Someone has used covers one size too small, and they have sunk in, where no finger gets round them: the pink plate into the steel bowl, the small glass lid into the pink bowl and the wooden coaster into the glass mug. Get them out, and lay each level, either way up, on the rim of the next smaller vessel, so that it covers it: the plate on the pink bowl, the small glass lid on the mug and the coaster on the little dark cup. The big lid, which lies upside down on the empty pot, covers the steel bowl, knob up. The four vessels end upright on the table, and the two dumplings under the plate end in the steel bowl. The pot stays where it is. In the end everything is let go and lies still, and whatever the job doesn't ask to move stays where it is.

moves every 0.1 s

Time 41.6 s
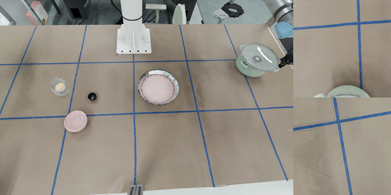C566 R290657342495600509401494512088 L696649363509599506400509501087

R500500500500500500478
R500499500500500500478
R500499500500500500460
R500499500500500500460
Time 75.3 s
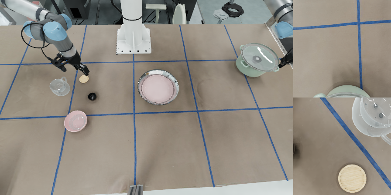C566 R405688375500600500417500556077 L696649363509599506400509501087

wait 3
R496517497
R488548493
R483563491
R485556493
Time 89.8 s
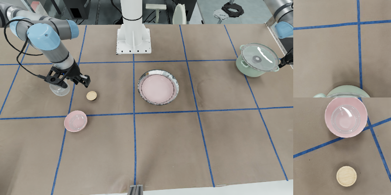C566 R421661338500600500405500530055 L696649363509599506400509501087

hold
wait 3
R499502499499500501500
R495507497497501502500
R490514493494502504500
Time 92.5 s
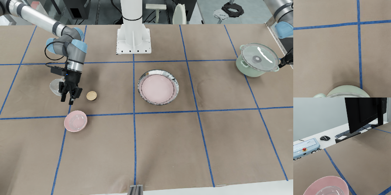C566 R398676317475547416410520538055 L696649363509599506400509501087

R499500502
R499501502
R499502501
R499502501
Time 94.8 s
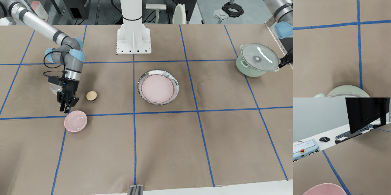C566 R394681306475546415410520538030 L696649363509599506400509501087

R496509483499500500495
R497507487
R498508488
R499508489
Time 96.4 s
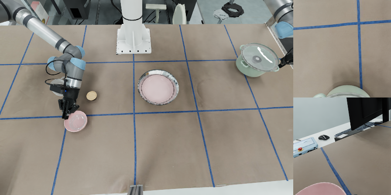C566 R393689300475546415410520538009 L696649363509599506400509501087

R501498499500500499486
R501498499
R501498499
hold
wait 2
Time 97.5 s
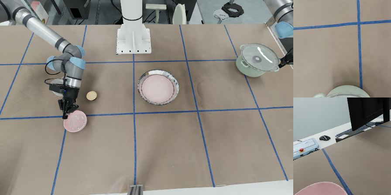C566 R394687299475546415410522538004 L696649363509599506400509501087

R498486500
R498492500
R498496501
R498499501
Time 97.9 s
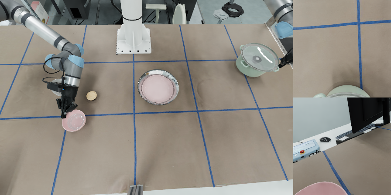C566 R394684299475546415410521538004 L696649363509599506400509501087

R498501501
R499502500
R499502500
hold
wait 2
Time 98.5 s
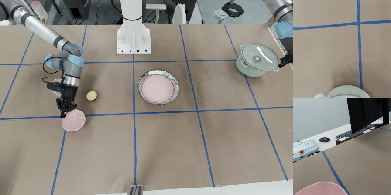C566 R393684300475546415410521538004 L696649363509599506400509501087

hold
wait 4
R505496499506497505496
R509492498512493510496
R513489497517490514496
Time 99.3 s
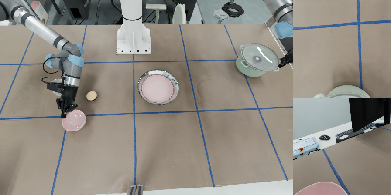C566 R394684299475549416408516537004 L696649363509599506400509501087

R516485495520488517496
R517485495522487518496
R518485495523487519496
R519486496523487520496
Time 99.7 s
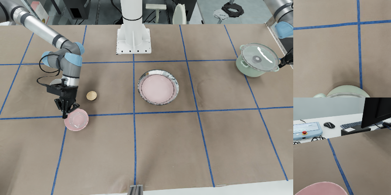C566 R398681298475559423404496528004 L696649363509599506400509501087

R520487496522487521496
R521489496521486522496
R522491496521486522496
R517493497516489517496
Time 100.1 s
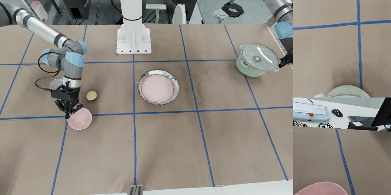C566 R403678297472568432404475515004 L696649363509599506400509501087

R517494497515490517496
R517496497515490518496
R513498498512492515496
R515498498512491517496
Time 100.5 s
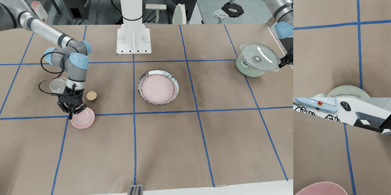C566 R408677297468571438408461503004 L696649363509599506400509501087

R517498498513491518496
R514499498511492516496
R516499499511491517496
R517499499512491518496
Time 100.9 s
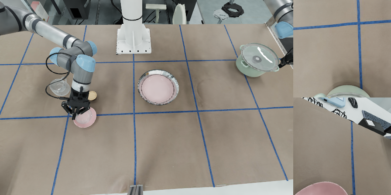C566 R412677297462572442414449492004 L696649363509599506400509501087

R515499499510492516496
R518500501511491518496
R520500502511490519496
R518500502510491517496
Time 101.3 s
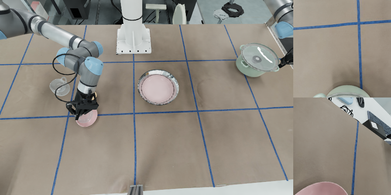C566 R416677296456571445424438481004 L696649363509599506400509501087

R519500502509491519496
R520500503509490520496
R518500503508492518496
R519500503509491519496
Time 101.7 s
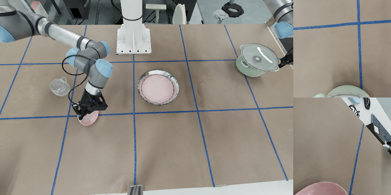C566 R420677297449568447436429471004 L696649363509599506400509501087

R520500503509491520496
R517500503508492518496
R518500502508493519496
R518500501508494519496
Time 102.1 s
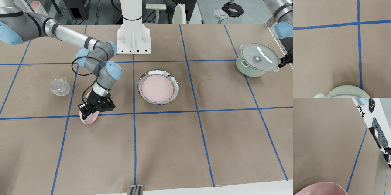C566 R425677297443563448450422462004 L696649363509599506400509501087

R516500501506495517496
R516500500506496517496
R515500499506497517496
R514500498506498516496
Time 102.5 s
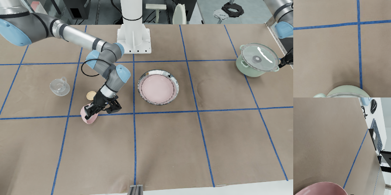C566 R428677297436557448463418457004 L696649363509599506400509501087

R513500497505499515496
R513500497505499514496
R512501497504500513496
R511501498504500512497
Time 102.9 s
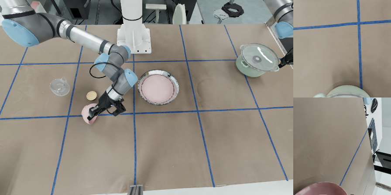C566 R431677296430551450473416453004 L696649363509599506400509501087

R510501498504500511496
R509501498504500510496
R508501499503500509497
R507501499503500509497
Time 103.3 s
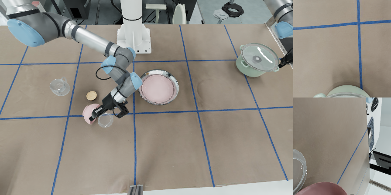C566 R433678296426546452480415451004 L696649363509599506400509501087

R507501499503500508496
R506501499502500507497
R505501499502500506497
R505501499502500505496
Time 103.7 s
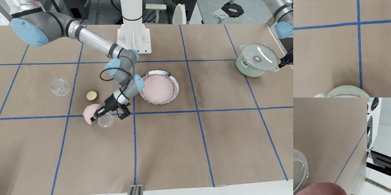C566 R435678295423542453485415449004 L696649363509599506400509501087

R504501500502500505497
R504501500502500505496
R504501500502499505497
R504501500502499505497
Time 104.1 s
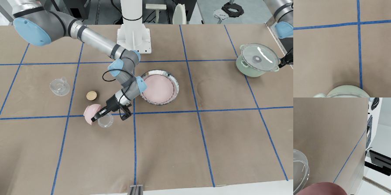C566 R436678295421540453488415448004 L696649363509599506400509501087

R504501499502499505497
R504501499502500505497
R505501499501500505497
R505501500501500505497
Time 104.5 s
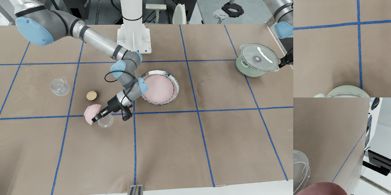C566 R436678295420538453492416447004 L696649363509599506400509501087

R505501500501500504497
R504500500501500504497
R503500500501500503497
R502500500
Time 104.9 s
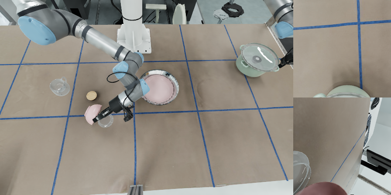C566 R437679294419535454494416446004 L696649363509599506400509501087

hold
hold
hold
hold
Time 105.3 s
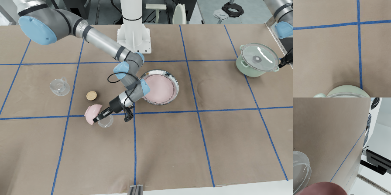C566 R438679295418535454495416446004 L696649363509599506400509501087

hold
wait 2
R495498502499500495497
R489496503497500490497
R484495505496500486497
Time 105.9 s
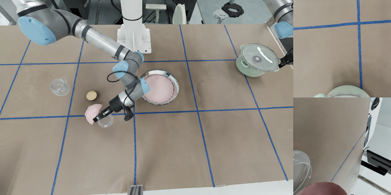C566 R438678295420537453493416446004 L696649363509599506400509501087

R482495504496500486497
R480493504495501485497
R479493504495501484497
R477492505494501483497
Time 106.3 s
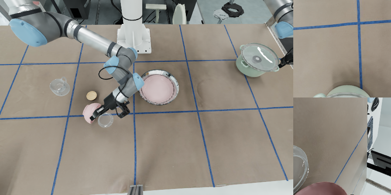C566 R434677297425545452482416449004 L696649363509599506400509501087

R480493504495501485497
R479493504494501484497
R478493504494501483497
R477493504493501481497
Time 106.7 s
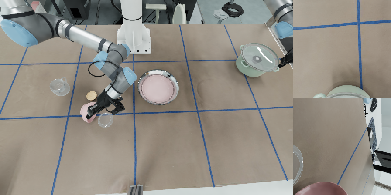C566 R429675298431552450471417453004 L696649363509599506400509501087

R481495503495501485497
R480496502494503484497
R479496501494504482497
R480497500494504482497
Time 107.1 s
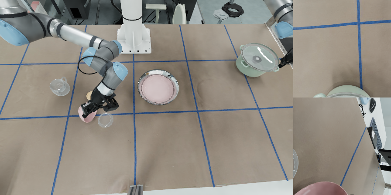C566 R425674299438559448459419458004 L696649363509599506400509501087

R478499499492506480497
R477500497491508479497
R480501497492508481497
R479502496492509480497
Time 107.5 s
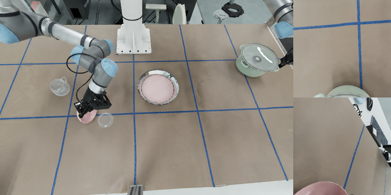C566 R420675299445565447444425466004 L696649363509599506400509501087

R479503496491510479497
R482502497492509482497
R480503497491509481497
R479503497490510480497
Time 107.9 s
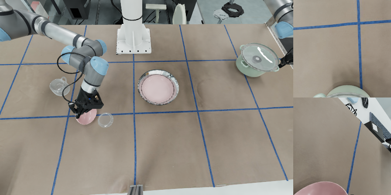C566 R416675298452570446430433475004 L696649363509599506400509501087

R482502497491509483497
R480502498490510481497
R479503498488511480497
R483502498490509483497
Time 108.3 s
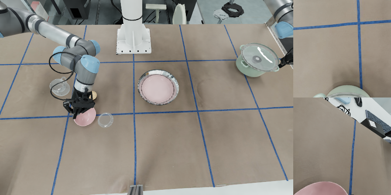C566 R412676298459572444419443486004 L696649363509599506400509501087

R481502499488510482497
R480502499487510480497
R478503500485511478497
R477503500483512477497
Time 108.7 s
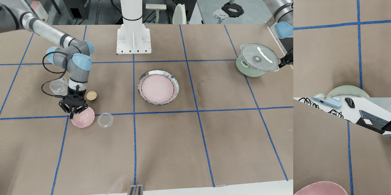C566 R407677298466572439410456499004 L696649363509599506400509501087

R477504500482513476497
R477506502481514476497
R479508503480514477497
R479508503480513478497
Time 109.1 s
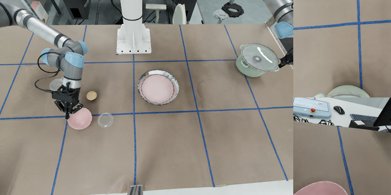C566 R402679298472568432404475515004 L696649363509599506400509501087

R484506503484510483497
R485507503484510484497
R486509503485509485497
R487509502486509487497
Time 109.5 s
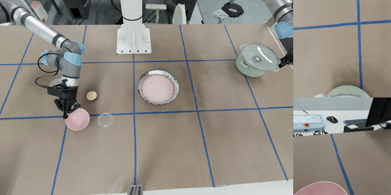C566 R399680298475561425404492525004 L696649363509599506400509501087

R488509502486508487497
R489509502487508488497
R489509502487508489497
R490508502488507490497
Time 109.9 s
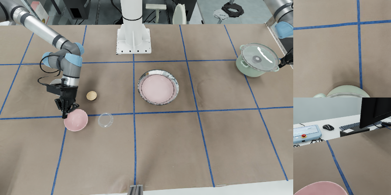C566 R397682299476555420405505532004 L696649363509599506400509501087

R491508502489506492497
R492508502491505493497
R493508502492504494497
R494507501493504494497
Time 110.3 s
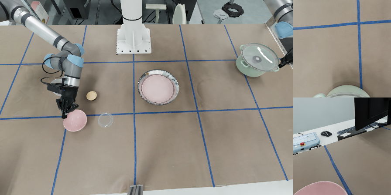C566 R395684299476550417407513535004 L696649363509599506400509501087

R495507501494504495497
R495506501495503496497
R496505501496503497497
R496505501497502498497
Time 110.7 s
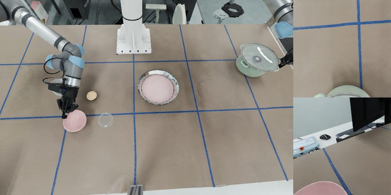C566 R394685299475547415409518537004 L696649363509599506400509501087

R497504500
R497504500
R498504500
R499504500
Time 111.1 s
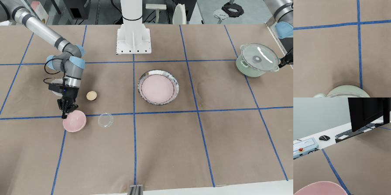C566 R394686299475546415409519538004 L696649363509599506400509501087

R499505500
R499505500
R499505500499500499497
R499504500
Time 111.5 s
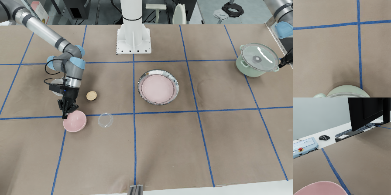C566 R394687300475546415409519538004 L696649363509599506400509501087

R499504500
R499504500
R499504500
R499503500
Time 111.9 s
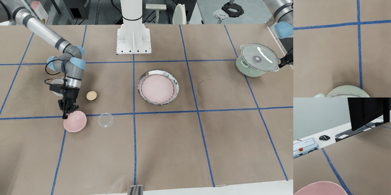C566 R394688300475546415409520537004 L696649363509599506400509501087

hold
hold
hold
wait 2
R499500500500501499523
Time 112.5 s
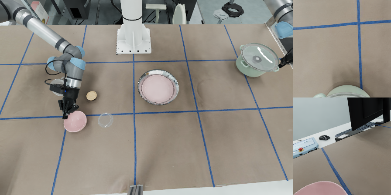C566 R394689300475546415410520537004 L696649363509599506400509501087

R499499500500501500523
R499499500500501500523
R500499500500500500523
R501499500500500500513
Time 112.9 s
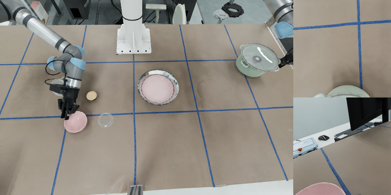C566 R393689300474546415410520538027 L696649363509599506400509501087

R501499499
R500482505
R498464510
R498448512500500500518
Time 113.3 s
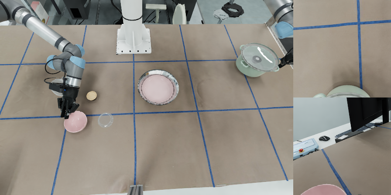C566 R394685301475546415410521538027 L696649363509599506400509501087

R497437512500500500518
R498430511500500500536
R499427509500500500536
R500425508500500500540
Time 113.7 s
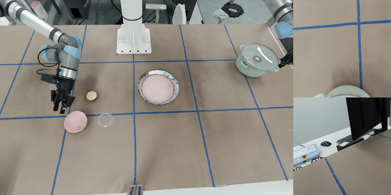C566 R394669303475546415410521538050 L696649363509599506400509501087

R501425507500500500535
R500443505500500500525
R500461503500500500518
R499478502500500500507
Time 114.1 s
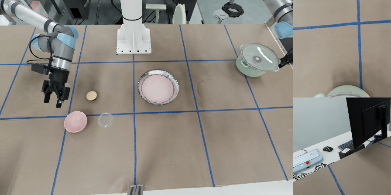C566 R394655305475546415410521538080 L696649363509599506400509501087

R499489501
R499495500
R498498500
hold
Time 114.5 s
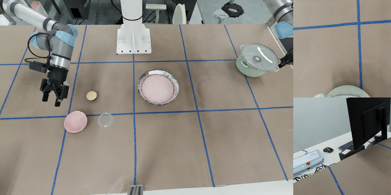C566 R394652305475546415410521538080 L696649363509599506400509501087

hold
hold
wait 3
R502504499501500501500
R505511498505499503500
